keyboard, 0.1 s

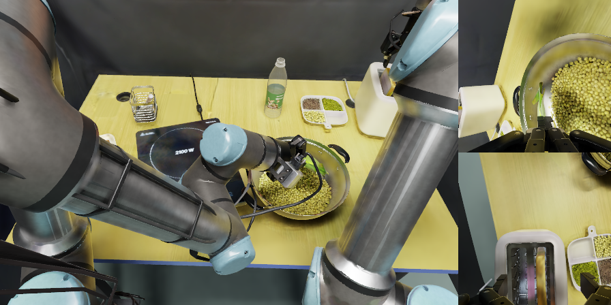R 521 480 777, 0 100 0, -98 0 19, 88. L 188 570 481, 65 64 41, -54 77 -34, 2. Camera 723, 1 74 67, 100 -1 0

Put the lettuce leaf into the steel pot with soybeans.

L> f6 x2
